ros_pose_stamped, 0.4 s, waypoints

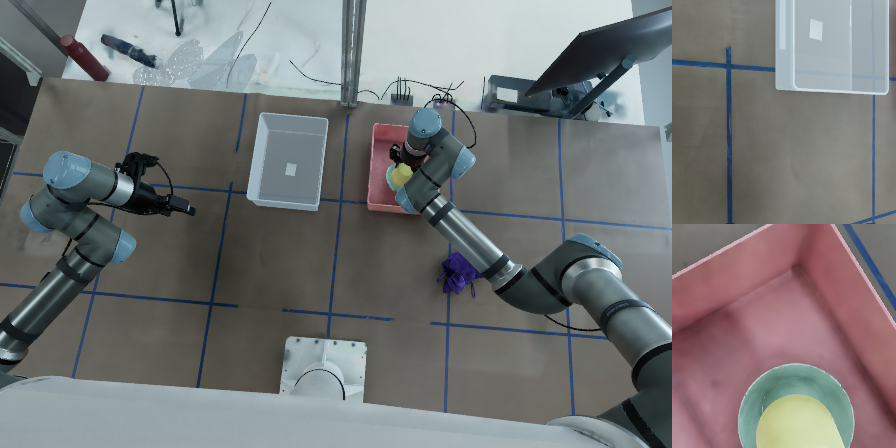R 668 -229 131, 0 0 -100, -54 -84 0, 60. L 430 404 321, -2 -42 -91, -3 -91 42, 87. Camera 174 -28 1313, 24 1 -97, 6 -100 0
right_pose: {position: {x: 0.6678, y: -0.2287, z: 0.1312}, orientation: {x: -0.960, y: 0.279, z: 0.000, w: 0.001}}
right_gripper: {position: 0.0599}
left_pose: {position: {x: 0.4302, y: 0.4037, z: 0.3207}, orientation: {x: 0.976, y: -0.019, z: -0.004, w: 0.216}}
left_gripper: {position: 0.0872}

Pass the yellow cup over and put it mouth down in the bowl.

right_pose: {position: {x: 0.6744, y: -0.2347, z: 0.0791}, orientation: {x: -0.960, y: 0.279, z: 0.000, w: 0.001}}
right_gripper: {position: 0.0265}
left_pose: {position: {x: 0.4300, y: 0.4036, z: 0.3204}, orientation: {x: 0.976, y: -0.019, z: -0.004, w: 0.215}}
left_gripper: {position: 0.0876}
